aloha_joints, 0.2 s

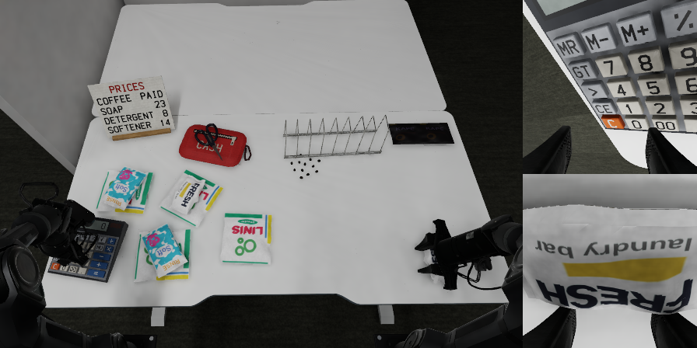R joints -38 107 -44 23 44 40, 221 -404 18, 3 31 -95, -99 10 0, 52. L joints 25 101 -47 38 41 23, 230 511 65, -8 42 -90, -48 -81 -33, 51. Camera 14 -7 861, 48 2 -88, 0 -100 -2
[0.436, 1.769, -0.818, 0.657, 0.711, 0.407, 0.51, -0.663, 1.875, -0.776, 0.394, 0.772, 0.692, 0.52]

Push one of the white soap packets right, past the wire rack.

[0.436, 1.769, -0.818, 0.657, 0.711, 0.407, 0.52, -0.790, 1.941, -0.893, 0.311, 0.855, 0.601, 0.52]
